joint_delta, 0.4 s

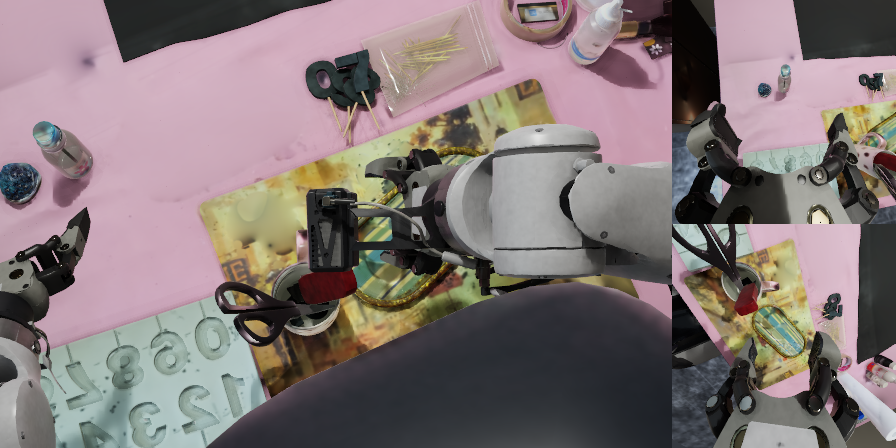R joints -51 -44 46 -133 -42 -9 87, 336 -105 213, 32 31 -90, 92 -33 21, 76. L joints 89 -85 -92 -126 77 -6 -64, 455 231 217, 79 -15 -59, -15 -99 4, 121. Camera 183 12 1005, 20 -8 -98, -38 -93 0

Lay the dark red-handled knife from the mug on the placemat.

R710487295531592506505499
